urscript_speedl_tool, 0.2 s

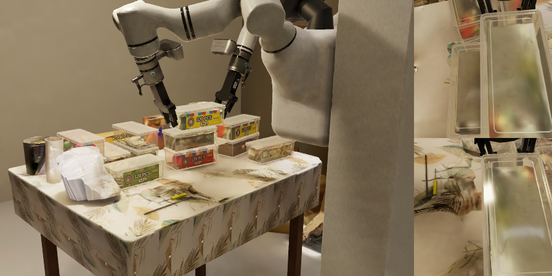R 41 281 1359, -35 91 -23, -56 0 83, 30. L -107 280 1255, 28 90 33, 56 13 -82, 30. Camera 451, 0 26 97, 100 0 0

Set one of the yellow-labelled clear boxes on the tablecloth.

speedl(in_tool([0.024, -0.124, 0.051, 0.02, 0.01, -0.05]), a=5) # right
rq_move(136) # right
speedl(in_tool([-0.046, 0.138, -0.003, 0.03, -0.02, -0.06]), a=5) # left
rq_move(134) # left
